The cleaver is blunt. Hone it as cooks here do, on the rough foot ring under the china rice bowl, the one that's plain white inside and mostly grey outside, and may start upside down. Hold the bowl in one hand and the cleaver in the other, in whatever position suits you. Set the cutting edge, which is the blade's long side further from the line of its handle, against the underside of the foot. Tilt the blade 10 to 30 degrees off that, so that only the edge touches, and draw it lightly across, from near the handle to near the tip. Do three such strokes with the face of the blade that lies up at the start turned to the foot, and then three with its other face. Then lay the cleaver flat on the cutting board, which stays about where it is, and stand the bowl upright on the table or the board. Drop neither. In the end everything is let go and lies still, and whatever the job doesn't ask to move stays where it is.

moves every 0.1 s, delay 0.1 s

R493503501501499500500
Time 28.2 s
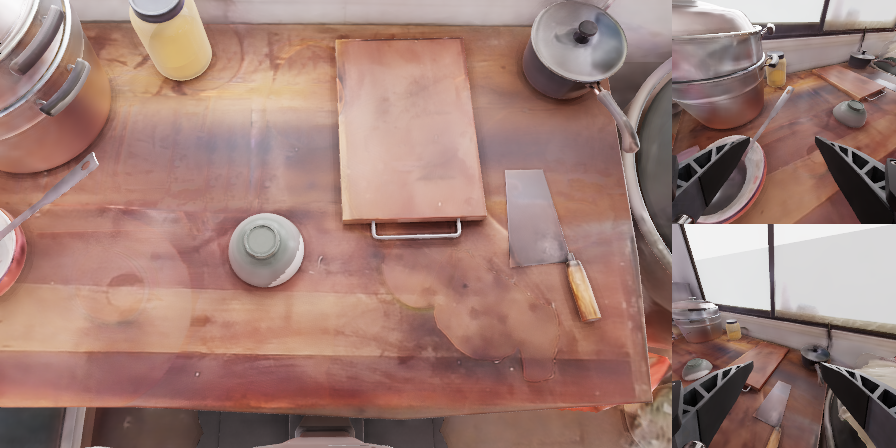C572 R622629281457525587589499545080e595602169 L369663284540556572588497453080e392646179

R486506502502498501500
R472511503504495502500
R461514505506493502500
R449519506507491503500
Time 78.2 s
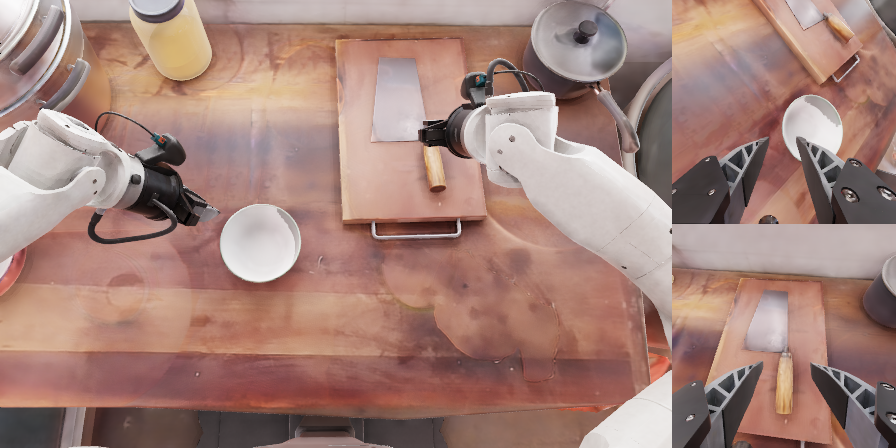C572 R547687348490586551599505512056e603627257 L448689316547588508570469436034e385595250

done
